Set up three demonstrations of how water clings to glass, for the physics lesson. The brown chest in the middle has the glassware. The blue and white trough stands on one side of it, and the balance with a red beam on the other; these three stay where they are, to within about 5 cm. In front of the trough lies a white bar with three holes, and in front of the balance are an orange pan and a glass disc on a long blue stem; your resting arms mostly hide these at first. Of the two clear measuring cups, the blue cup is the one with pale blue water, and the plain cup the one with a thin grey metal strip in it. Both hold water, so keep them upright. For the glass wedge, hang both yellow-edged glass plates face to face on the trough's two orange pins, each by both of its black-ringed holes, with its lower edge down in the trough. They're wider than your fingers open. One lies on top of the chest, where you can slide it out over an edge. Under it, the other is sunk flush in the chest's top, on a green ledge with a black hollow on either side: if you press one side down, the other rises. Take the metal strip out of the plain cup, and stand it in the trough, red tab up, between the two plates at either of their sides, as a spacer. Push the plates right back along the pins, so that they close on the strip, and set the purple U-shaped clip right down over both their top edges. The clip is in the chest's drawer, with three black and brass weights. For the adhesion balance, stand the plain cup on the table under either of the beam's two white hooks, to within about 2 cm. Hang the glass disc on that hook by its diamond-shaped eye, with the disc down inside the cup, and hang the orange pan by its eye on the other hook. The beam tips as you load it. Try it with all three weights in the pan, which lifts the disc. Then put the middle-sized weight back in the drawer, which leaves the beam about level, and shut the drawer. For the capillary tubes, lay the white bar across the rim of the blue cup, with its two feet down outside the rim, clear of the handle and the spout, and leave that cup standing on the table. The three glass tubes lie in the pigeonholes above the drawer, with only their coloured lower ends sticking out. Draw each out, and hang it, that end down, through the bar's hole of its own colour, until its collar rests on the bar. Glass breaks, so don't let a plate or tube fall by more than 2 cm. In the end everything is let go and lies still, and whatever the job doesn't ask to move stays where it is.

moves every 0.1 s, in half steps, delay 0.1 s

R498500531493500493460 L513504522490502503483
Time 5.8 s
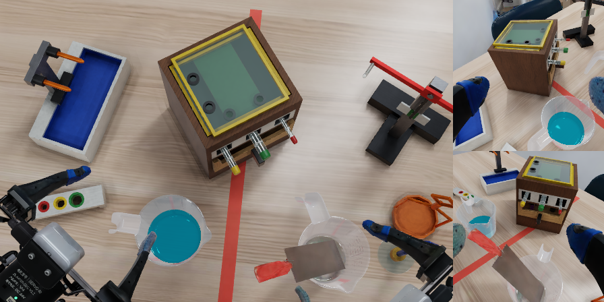C574 R528654262436523574574492567094e565622176 L474652277564523573571519432093e423628192

R494500557484498488460 L526506547483506508483
R489488572486496488460e546514573 L534498558485508508490
R489490570486496488460e547508582 L534500558485508508500
R489496570484496486460 L532506558481508509500
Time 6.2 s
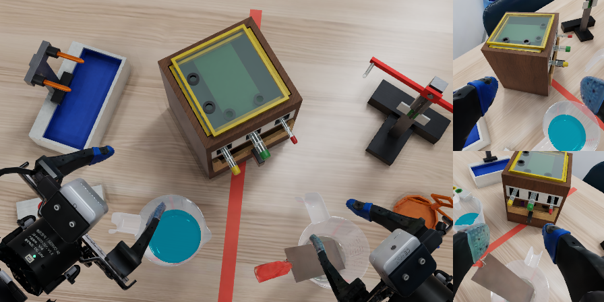C574 R528654275440538570574493567032e569626187 L480654287565537567567514427077e424634204

R491496570484496486468 L532504558481508509500
R493496572484498486485 L532504558481508509500
R494496573484498486500 L532504560481508509500
R492496574484498488500e499508597 L532504560483508508500
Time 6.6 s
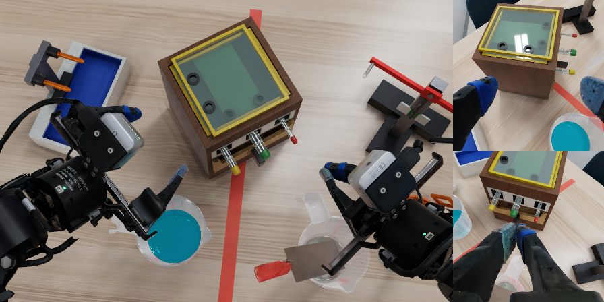C574 R527654289444553564572494569000e572629205 L486655298565551556562507422077e427639223

R494498573482498488500e493500600 L532506560481506509500
R496498573482498486500 L532508558479506509500
R491498572482498486500 L532506558481506507500e532480589
R489498572482498486500 L532506558481506507500e534470586
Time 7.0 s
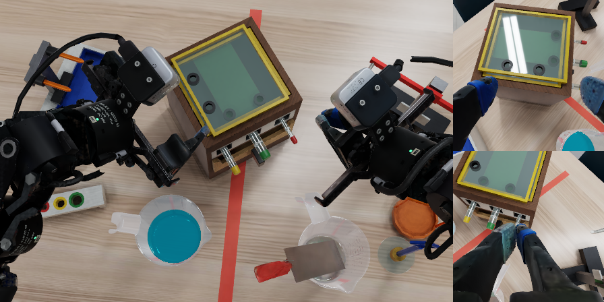C574 R527653304450566556572496569000e568629224 L492657309564562545558500418077e435639241

R491500570482496486500 L530510559479506511500
R492500564484498488500 L529508553479506509500
R493500541489498493500 L521504536486504504500
R494502533491498493500e486470544 L511510525490502503500
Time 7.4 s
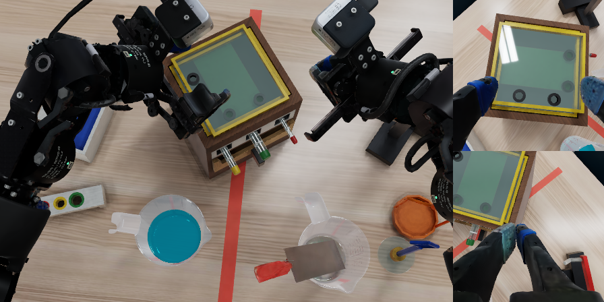C574 R526652317454574549571498570000e562625240 L498657319562571535554493416077e442633254

R498506531489498491500e485466542 L511518519492502503500
R494500531491498493500 L510518517492502503500
R493500525493498495500 L508514515494502501500e505478522
R496504519493498495500 L506510513496500501500e500478518
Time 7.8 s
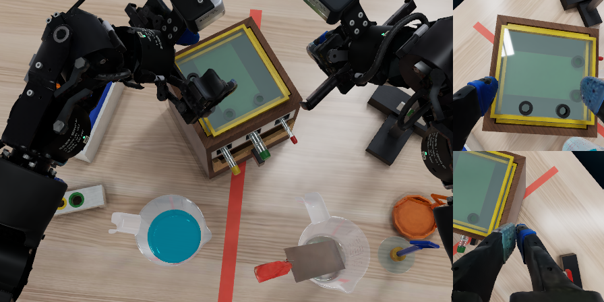C574 R526653323457579544571498571000e559620247 L500661322561574529553490416077e446630259

R498504514494498497500 L502508512
R496504513496498497500 L502508512496498503500
R496504513496498497500 L504506512
R496504513496498497500e492474519 L507506509496502501500
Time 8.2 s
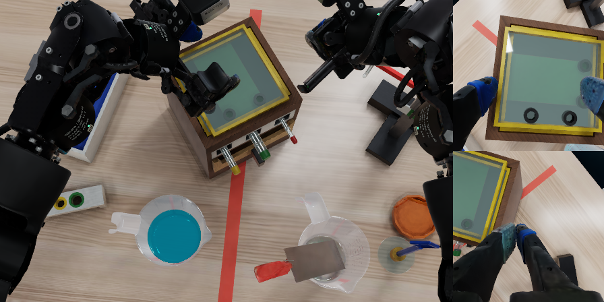C574 R526653326459581541570499571000e556617251 L500663324560575528553489416077e447627261

R496502513496498497500e494472517 L505506507
R499502506 L503502506
Le493492505
R496502499 Le493492505
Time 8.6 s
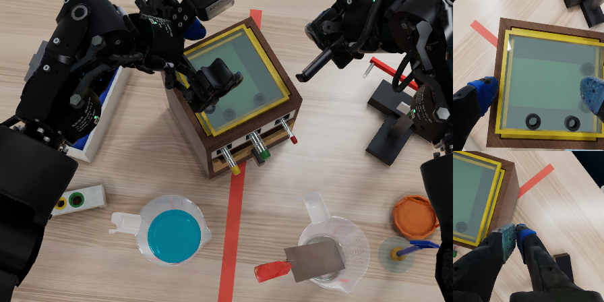C574 R526653328461583540570499571000e555613254 L502663324560576525551488415077e448626262

R496502499 L497500504
R494502499 L497500504
R494500499
hold
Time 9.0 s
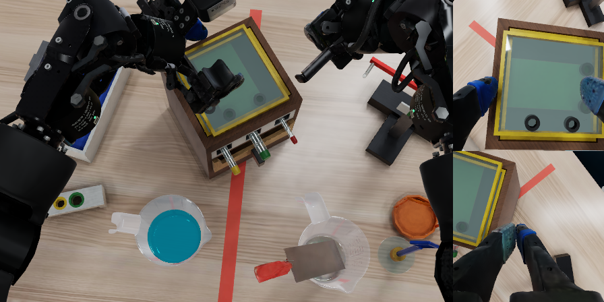C574 R526653328461583540570499571000e555613254 L501664324560576526552488415077e448626263

hold
hold
hold
hold
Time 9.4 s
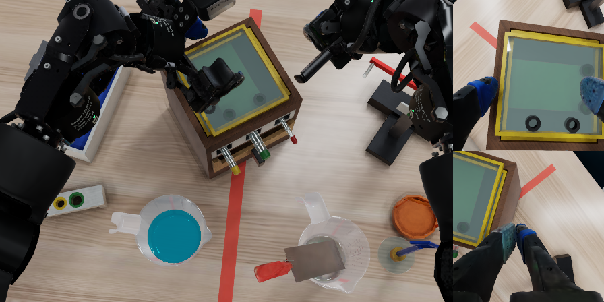C574 R526653328460583539570499571000e555613254 L501663325560576526552488416077e448625263

hold
L498510500
L498520500
L501520492
L506514483
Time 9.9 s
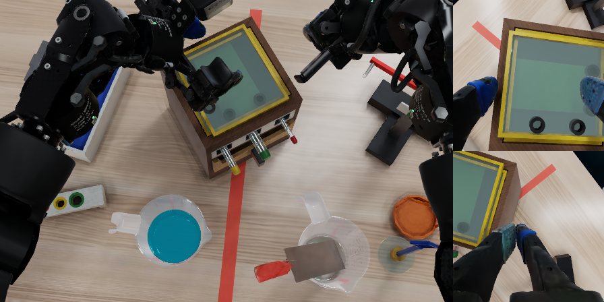C574 R526653328460583539570499571000e555613254 L501665325560576527553488416077e447626262

L511512476
L511512476
L514512470e485508490
L516510468e485506490
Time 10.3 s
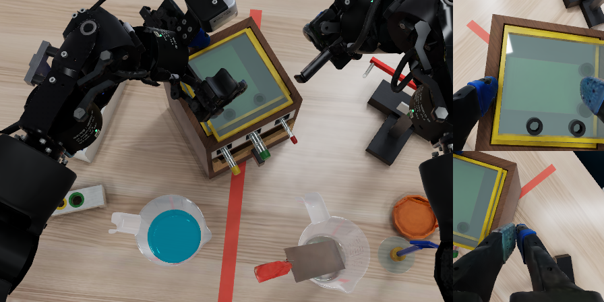C574 R526653328460583539570499571000e555613254 L503666322560575528554488416077e446628261

L514510470
L509508479
L508508481
L507508479
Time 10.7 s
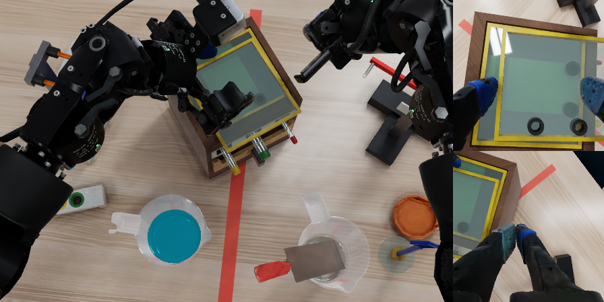C574 R526653328460583539570499571000e555613254 L505666319560575528553489416077e444629259

L509508477
L509508477
L509508477
L506508481
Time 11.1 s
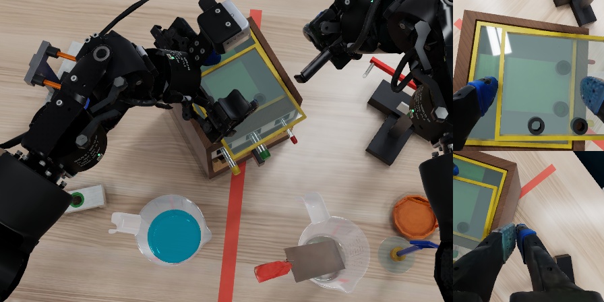C574 R526653328460583539570499571000e555613254 L506666316560575528553489416077e444630258

L502508488
L501508492
L501508492
L501508492
L501508492
L501508492
L501508492
L499506494
